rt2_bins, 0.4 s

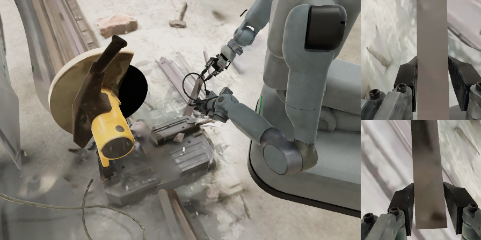R 331 -254 90, 57 54 -61, 74 -3 67, 30. L 338 -52 88, 58 -49 -65, -74 2 -67, 29. Camera 148 873 1096, 17 -63 -76, -97 -26 0

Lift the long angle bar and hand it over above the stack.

0 119 119 140 127 127 128 123 129 128 128 128 127 128 255
